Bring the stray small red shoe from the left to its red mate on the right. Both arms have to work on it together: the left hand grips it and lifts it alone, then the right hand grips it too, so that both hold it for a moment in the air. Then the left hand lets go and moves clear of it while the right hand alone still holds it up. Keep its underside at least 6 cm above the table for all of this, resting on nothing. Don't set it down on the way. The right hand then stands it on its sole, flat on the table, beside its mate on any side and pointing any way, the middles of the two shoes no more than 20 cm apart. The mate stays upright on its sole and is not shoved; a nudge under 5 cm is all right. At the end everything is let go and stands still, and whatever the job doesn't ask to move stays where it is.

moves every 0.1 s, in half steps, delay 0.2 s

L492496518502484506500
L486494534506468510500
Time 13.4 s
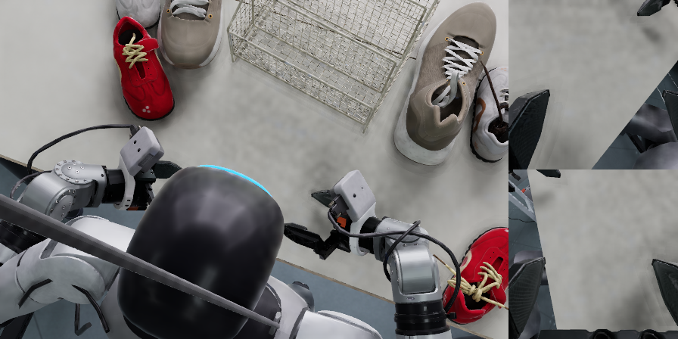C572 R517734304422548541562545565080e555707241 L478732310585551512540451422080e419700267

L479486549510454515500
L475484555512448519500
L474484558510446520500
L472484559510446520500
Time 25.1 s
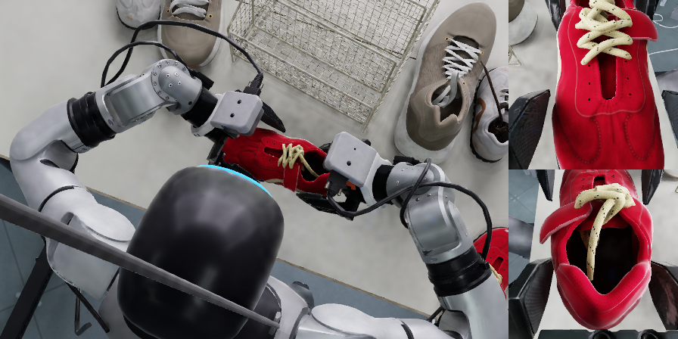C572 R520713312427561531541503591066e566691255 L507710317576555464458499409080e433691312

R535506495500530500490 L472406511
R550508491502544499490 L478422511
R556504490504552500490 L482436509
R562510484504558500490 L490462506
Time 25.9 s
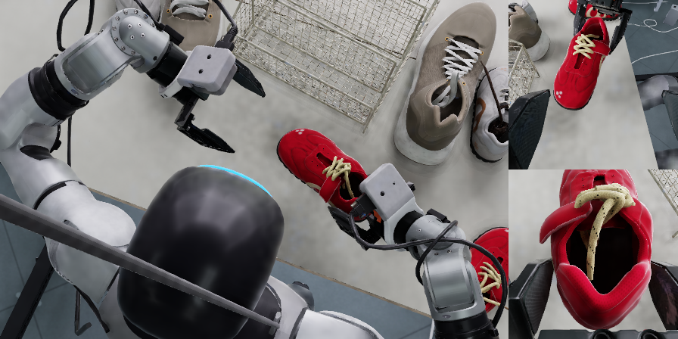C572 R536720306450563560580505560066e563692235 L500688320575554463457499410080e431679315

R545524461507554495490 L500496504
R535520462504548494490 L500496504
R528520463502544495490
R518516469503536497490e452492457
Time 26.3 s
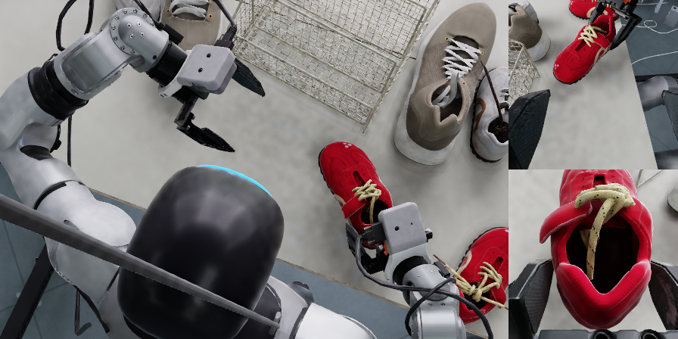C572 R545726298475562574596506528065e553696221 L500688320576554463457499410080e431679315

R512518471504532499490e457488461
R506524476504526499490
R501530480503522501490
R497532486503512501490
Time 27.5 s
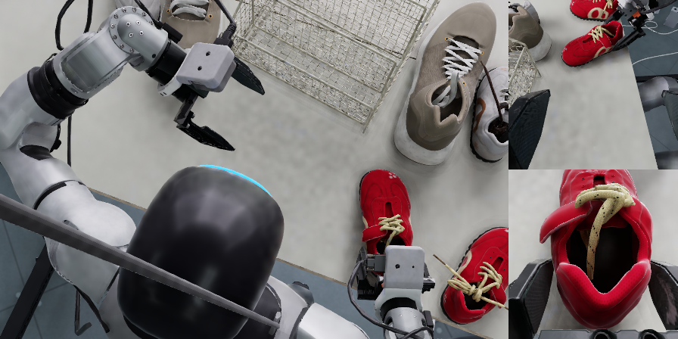C572 R552736289504562579600501495065e539696210 L500688320576554464457499410080e431679315

R491498499
R494500500
hold
hold
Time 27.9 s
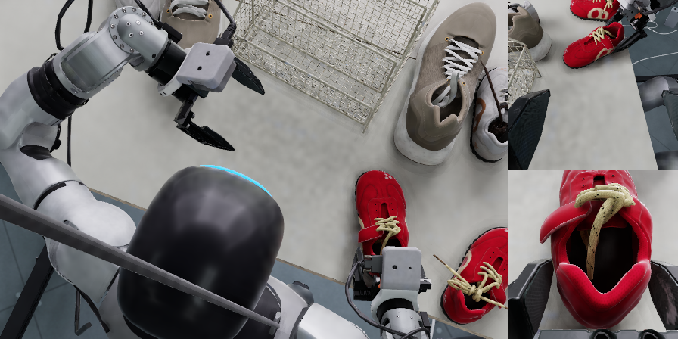C572 R550736289502561579600502495065e539695210 L500688320576554464457499410080e431679315

hold
hold
R500500500500500500516
R500500500500500500516
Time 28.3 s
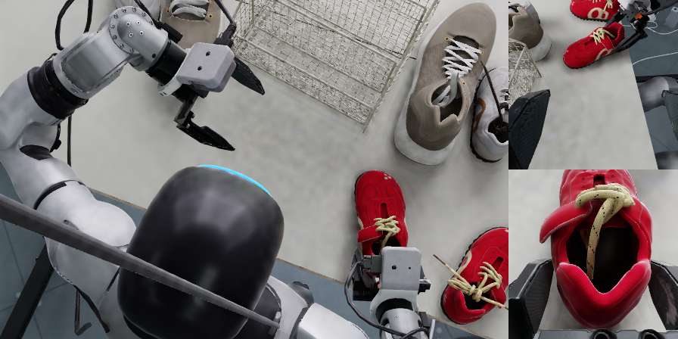C572 R550736289502561579600503495065e539695210 L500688320576554464457499410080e431679315

R502500499500500500512
hold
hold
hold
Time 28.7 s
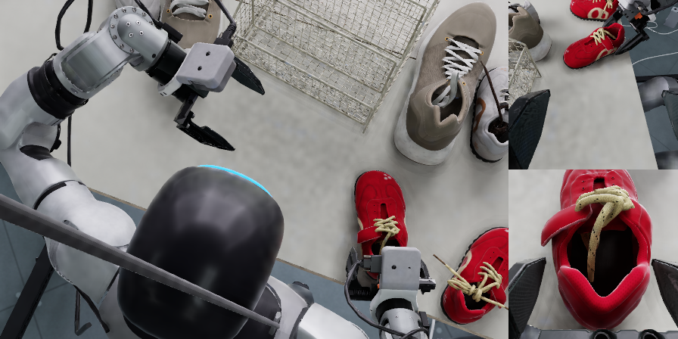C572 R550735289502561579600503495080e539695210 L500688320576554464457499410080e431679315

hold
R501488482
R499476466
R496456441
R497444428
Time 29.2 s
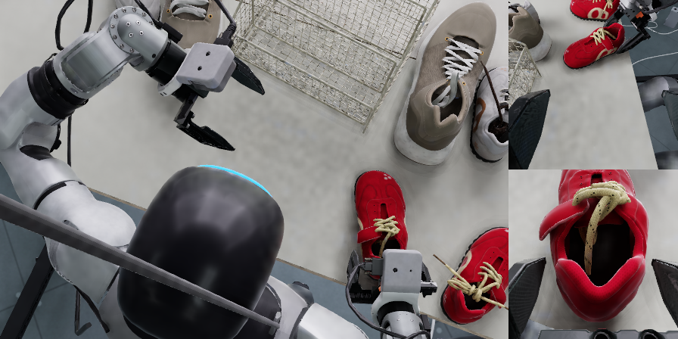C572 R550735288502562579600503495080e538695209 L500688320576554464457499410080e431679315

R499450423
R500458429507496495500e435418478
R501472437504496494500e451436490
R501480444
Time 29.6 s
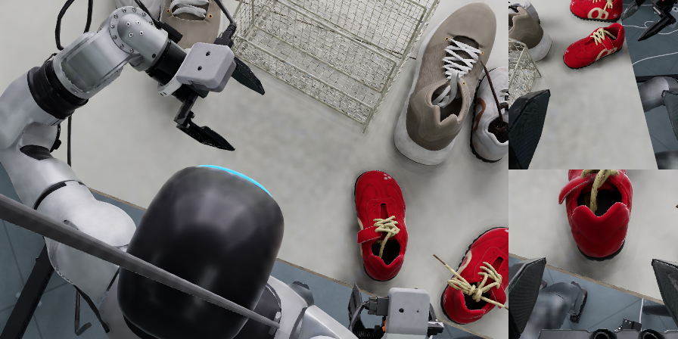C572 R549728273502562578600505494080e527679201 L500688320576554464457499410080e431679315

R503488469
R502496484
R501500493
R501502493
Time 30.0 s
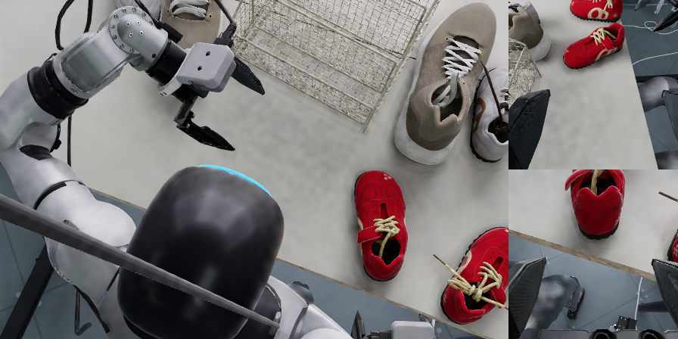C572 R549724265502561579600503496080e520671200 L500688320576554464457499410080e431679315

R501502493
R500502496
hold
hold
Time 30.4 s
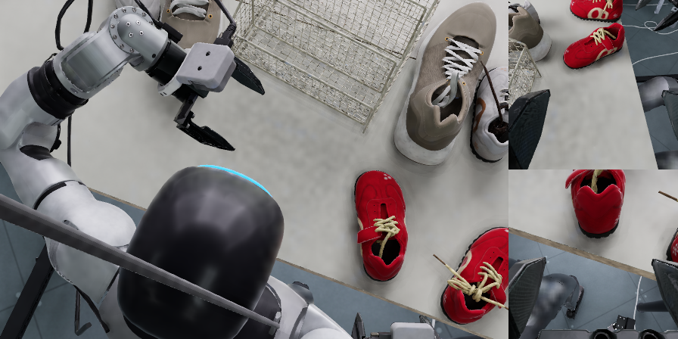C572 R549725264502561579600502496080e520671200 L500688320576554464457499410080e431679315

hold
hold
hold
hold
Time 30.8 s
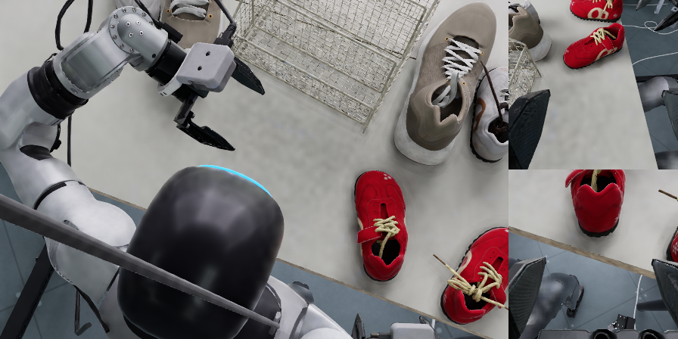C572 R549725264502561579600502496080e520671200 L500688320576554464457499410080e431679315

hold
hold
hold
hold
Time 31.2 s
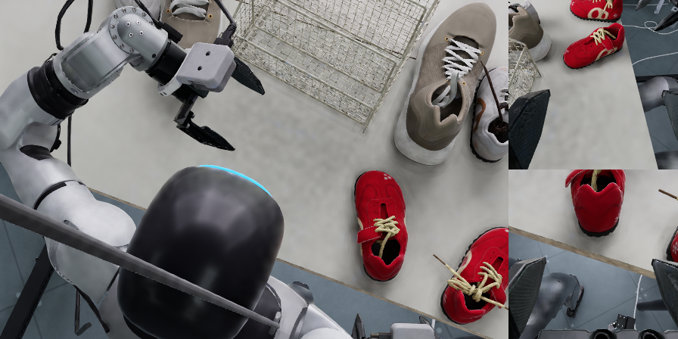C572 R549725264502561579600502496080e520671200 L500688320576554464457499410080e431679315

hold
hold
hold
hold
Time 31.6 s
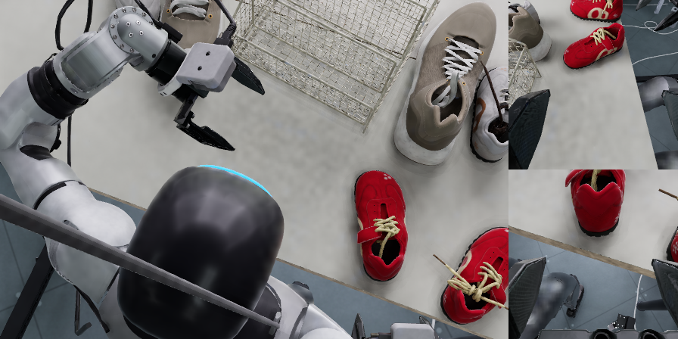C572 R549725264502562579600502496080e520671200 L500688320576554464457499410080e431679315

done
